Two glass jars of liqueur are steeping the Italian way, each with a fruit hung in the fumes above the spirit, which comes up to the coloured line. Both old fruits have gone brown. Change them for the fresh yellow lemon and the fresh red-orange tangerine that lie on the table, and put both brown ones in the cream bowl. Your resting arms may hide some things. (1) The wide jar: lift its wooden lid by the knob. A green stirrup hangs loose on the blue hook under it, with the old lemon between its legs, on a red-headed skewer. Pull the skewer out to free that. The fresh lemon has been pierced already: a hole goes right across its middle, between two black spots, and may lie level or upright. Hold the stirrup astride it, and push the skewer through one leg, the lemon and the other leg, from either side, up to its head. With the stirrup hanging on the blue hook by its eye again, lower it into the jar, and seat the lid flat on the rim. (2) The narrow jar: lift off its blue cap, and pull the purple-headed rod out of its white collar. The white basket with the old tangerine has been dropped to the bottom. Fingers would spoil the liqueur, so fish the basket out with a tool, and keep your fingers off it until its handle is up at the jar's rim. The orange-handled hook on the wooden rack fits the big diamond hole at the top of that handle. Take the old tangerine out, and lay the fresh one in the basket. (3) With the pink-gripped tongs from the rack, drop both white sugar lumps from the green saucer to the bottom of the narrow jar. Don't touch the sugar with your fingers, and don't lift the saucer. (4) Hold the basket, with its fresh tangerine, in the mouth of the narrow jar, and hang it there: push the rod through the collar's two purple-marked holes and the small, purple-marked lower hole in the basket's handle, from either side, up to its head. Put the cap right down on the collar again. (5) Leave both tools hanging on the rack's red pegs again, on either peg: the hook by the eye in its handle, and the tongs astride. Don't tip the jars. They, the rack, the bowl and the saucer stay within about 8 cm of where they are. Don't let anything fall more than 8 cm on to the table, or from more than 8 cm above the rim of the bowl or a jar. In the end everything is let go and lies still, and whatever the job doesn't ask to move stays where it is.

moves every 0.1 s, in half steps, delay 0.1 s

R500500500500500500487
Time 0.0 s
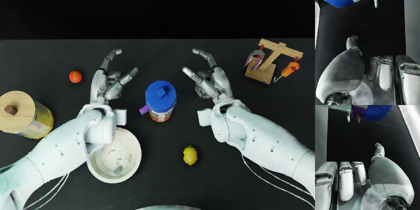C576 R524697329411491545469440426095e606658237 L481700331583492555456552573099e411658233

R500500500500500500487
R500500500500500500495
hold
hold
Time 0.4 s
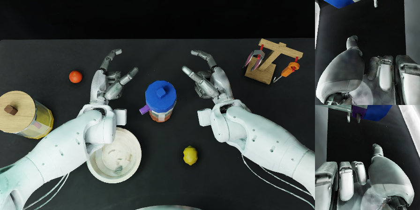C576 R524697329411491545469440426082e606658237 L481700331583492555456552573099e411658233

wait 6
R500500496e502502496
R499502482498494500500e511508483
R498506464494488500500e520514467
R503508450494484496500e529518454
R510508442495480490500e534518442
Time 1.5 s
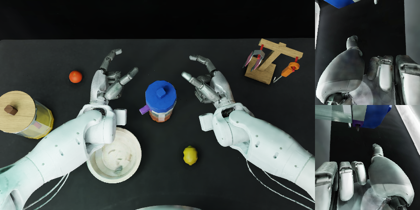C576 R524697324408492539473439426082e609660232 L481700331583492555456552573099e411658233

R520510439495480484500e536512436
R528512438497480478500e538506434
R536514440500482472500e536498436
R539516448500486468500e532492442
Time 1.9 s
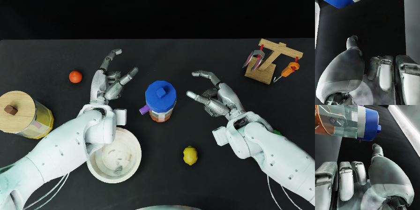C576 R528699311403507525476441423082e616662219 L481700331583492555456552573099e411658233

R539516456500488468500e527488452
R532512468502490472500e520488465
R521508481501496482500e511492479
R508504493500500494500e504498492
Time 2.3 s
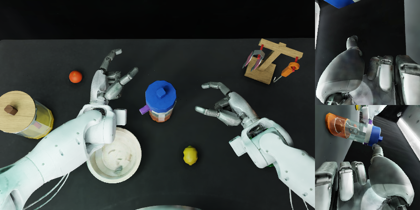C576 R534701303405526517471446421082e621661210 L481700331583492555456552573099e411658233

hold
hold
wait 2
R498502498500498498500e500500500
R493506490500494496500e500502498
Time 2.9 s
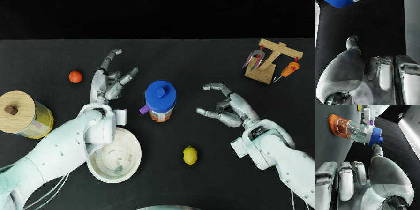C576 R535702302406528517470447420082e622660209 L481700331583492555456552573099e411658233

R483512477503490490500e498506496
R476520464505486486500e499508492
R473526454507482482500e497510490
R473530448507478478500e497510486
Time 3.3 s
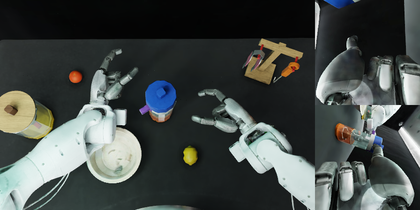C576 R532705296407536510472453416082e621661208 L481700331583492555456552573099e411658233

R473532444510476475500e497512486
R476536440512476473500e497512482
R478538438512476471500e495512480
R484538441514476467500e495514480
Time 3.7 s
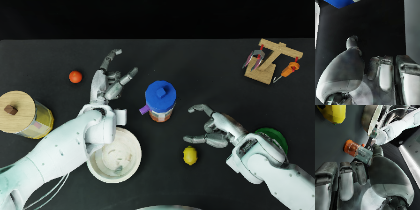C576 R526712284416554498480465409082e621664204 L481700331583492555456552573099e411658233

R489536445516478465500e495512478
R495534452518480465500e495512478
R501530458518482465500e495512478
R504526464520484467500e496510476
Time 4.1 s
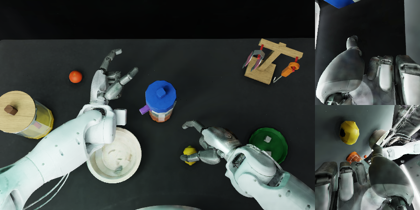C576 R525720273434575494488482402082e620666199 L481700331583492555456552573099e411658233

R508522472520486469500e495508478
R511516479520490469500e495508478
R515510485520492471500e497506478
R515506489518494475500e497506482
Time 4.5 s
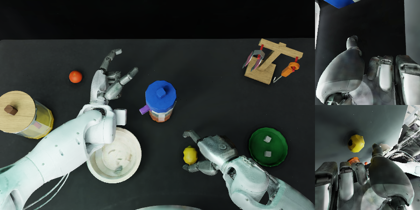C576 R527724268454589502495499400082e619668195 L481700331583492555456552573099e411658233

R512502493515496479500e497504484
R510500497513496483500e497504488
R508500499509498489500e499502490
R506500500504500494500e498502494
